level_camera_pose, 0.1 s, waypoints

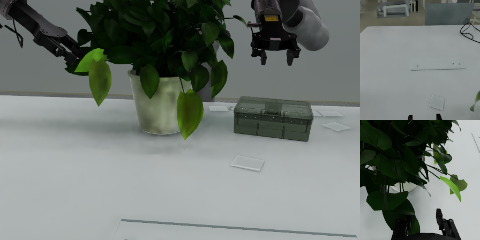R -212 74 618, 77 63 -9, -12 1 -99, 43. L 190 74 604, -8 50 -86, -100 -1 9, 43. Camera 245, 0 32 95, 100 -1 0
R447518404577563491488501401043 L547518401492550414400499509043

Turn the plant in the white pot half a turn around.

R440518405578562494491501400044 L547518401492550414400500509044
